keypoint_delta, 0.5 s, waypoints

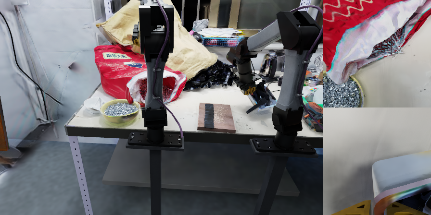R 414 436 973, 37 89 25, 91 -41 10, 6. L -42 208 960, 3 89 46, 100 1 -8, 93. Camera 521, 0 47 88, 100 0 0

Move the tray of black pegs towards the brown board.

R406506604501496505491501506 L500500500
